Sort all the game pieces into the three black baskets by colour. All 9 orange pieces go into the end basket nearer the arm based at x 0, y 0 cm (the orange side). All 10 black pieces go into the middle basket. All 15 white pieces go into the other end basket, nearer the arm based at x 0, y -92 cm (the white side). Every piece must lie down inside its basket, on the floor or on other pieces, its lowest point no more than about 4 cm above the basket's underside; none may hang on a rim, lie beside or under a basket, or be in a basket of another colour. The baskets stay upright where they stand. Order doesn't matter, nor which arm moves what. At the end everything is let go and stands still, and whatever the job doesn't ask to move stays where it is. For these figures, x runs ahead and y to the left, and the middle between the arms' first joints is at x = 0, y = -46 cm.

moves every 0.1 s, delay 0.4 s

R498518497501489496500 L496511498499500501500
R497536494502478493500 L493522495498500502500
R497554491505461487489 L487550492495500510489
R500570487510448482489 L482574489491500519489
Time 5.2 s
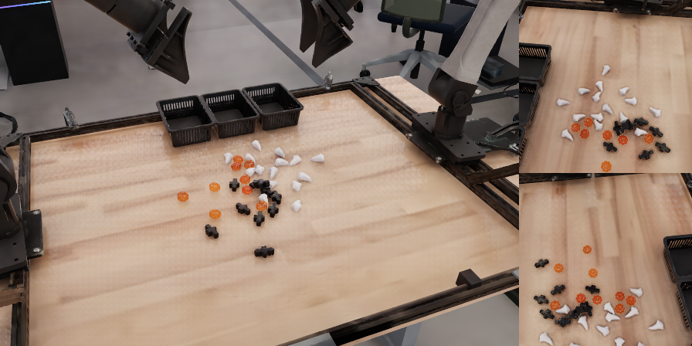C535 R525583463428567483478500598073 L468580439568566533544500410074

R504576484514438481489 L480585489488499524487
R509573483516433482500 L479588487487499526492
R508567484517432487488 L481584487488500524489
R506567485518433491500 L483579488490500521500
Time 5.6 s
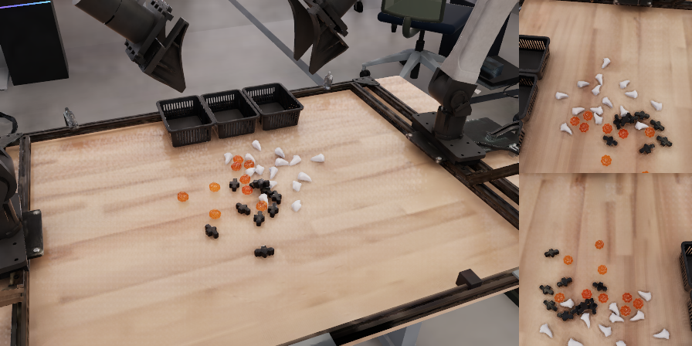C535 R522589462436571472459499591062 L466587438565569532544500410063

R508562485514447494494 L492565494494500514495
R510558485510461495500 L499554498497499508500
R508536492505477497500 L503533500
R507522498503487498500 L504517501
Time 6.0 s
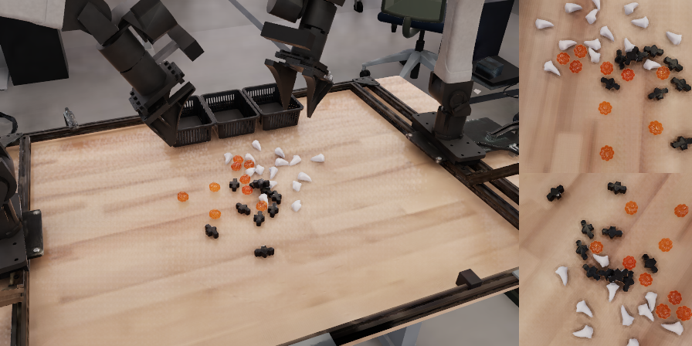C535 R520612459473586457414499552047 L460613435545587521543499410046

R506514502502493498500 L502508500
R507513502502496497500 L499507499
R508513502502498496500 L496508497
R509513502502498496500 L495509497
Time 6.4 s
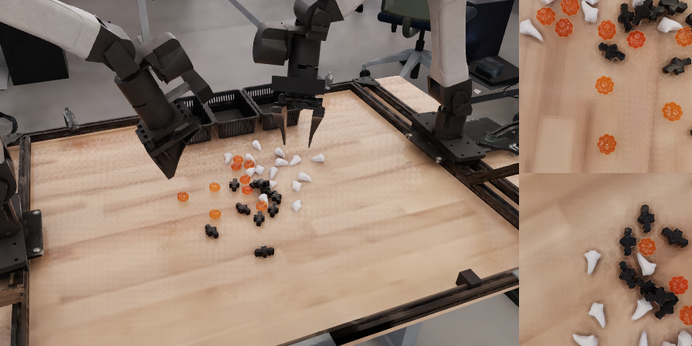C535 R521626454492591459401499516047 L459627434536592517544500410045

R509513502502499496500 L494509496498500503500
R508510501501499496500 L495507497
R504505500 L497504498
L498502499
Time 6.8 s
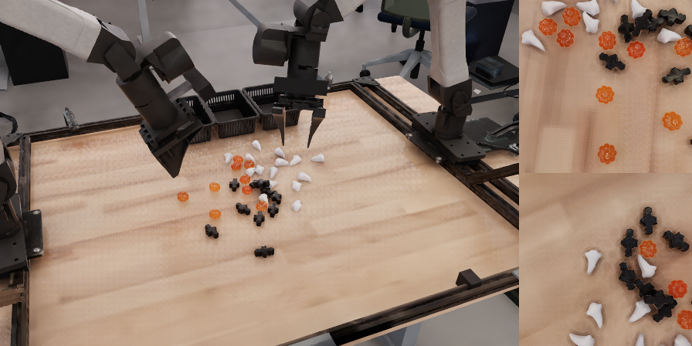C535 R520626454493591459401498512047 L460627435538591518544500410045

L499501499
L499501499
hold
hold
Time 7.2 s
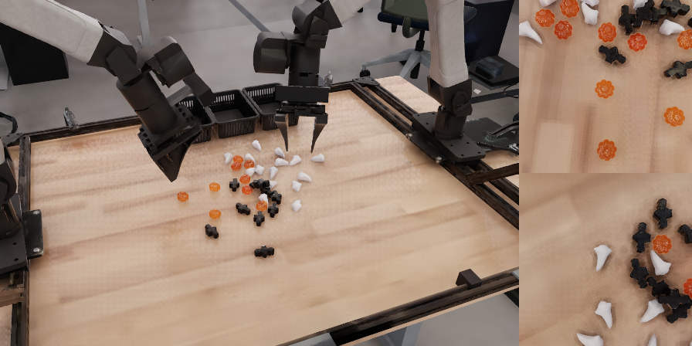C535 R522629455496591460401501511047 L460629434536591518544500410045

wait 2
R498499493500500501500 L505498502501500499500
R496499486500499501500 L513496505
R496506480501498501500 L518502506501501498500
R494513478501498501500 L523506507501501497500
R492524483 L518520504501502497500
R491532488501500502500 L514531503501501498500
R492531494 L511529502502501497500
R494527498 L508524502502501497500
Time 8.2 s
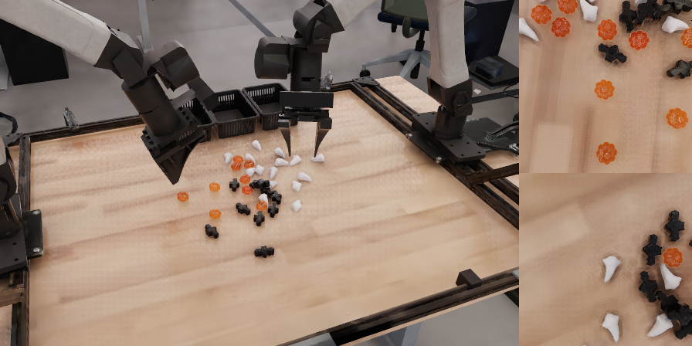C535 R524631450499592460400502507047 L460632434534593516544500410045

R493519499500502503500 L511513503503501495500
R492513498499502503500 L514507505503501494500
R492509498498502503500 L513504506503500494500
R493508499498501502500 L509504505502500496500
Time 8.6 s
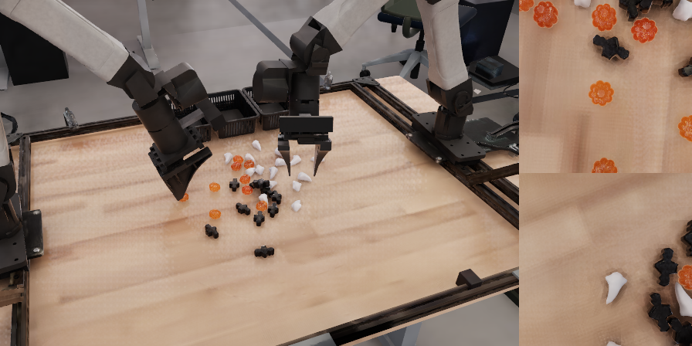C535 R524640447501592462400503505047 L461642434531594515543500410045

R496506500 L507502504502500497500
R497505500 L506500503501500497500
R498504499 L506499503501500497500
R498503500 L505499502
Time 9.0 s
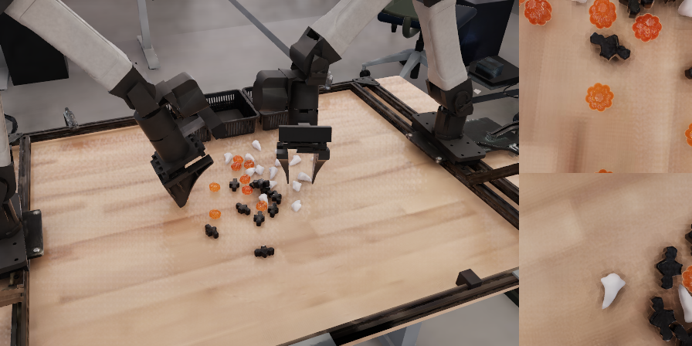C535 R522643447500592461400502505047 L462645435533593516543500410045

R498503500 L505499502
R498503500 L504499502
R499503499 L504499502
R500502499 L503499502
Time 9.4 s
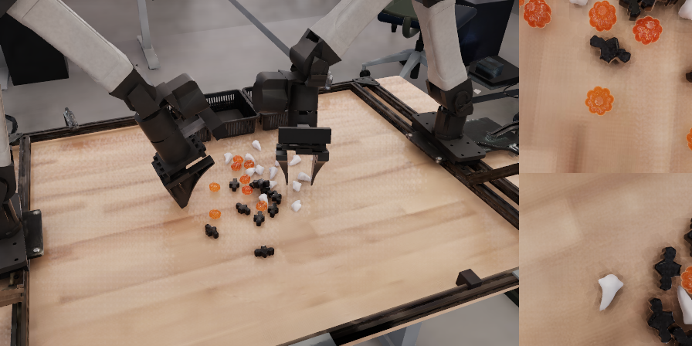C535 R522644446499592461400501505047 L463646435534593516543500410045

L502499501
hold
hold
hold
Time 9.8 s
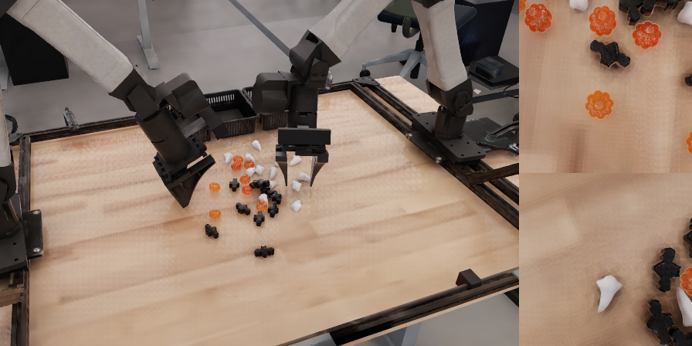C535 R522645446499592461400501505047 L464645435535592517543500410045

hold
R500500501500501500460 L500500500500500500460
R500500501500501500460 L500500500500500500460
R500500501500501500468 L500500500500500500470
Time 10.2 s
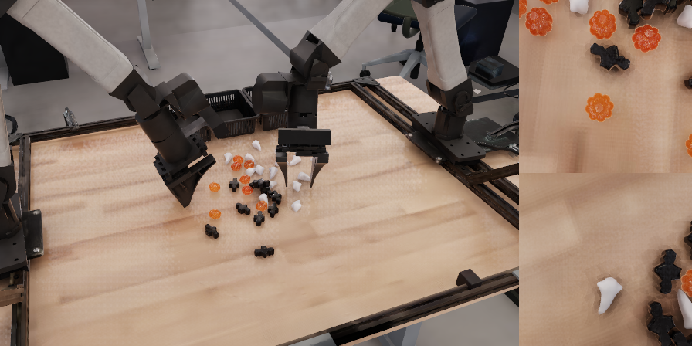C535 R522645446499592460400501505047 L464645435536592517543500410045

R499499500500500500486 L500500500500500500481
R500499501500500500486 L500500500500500500482
R500499500500500500486 L500500500500500500481
R500499500
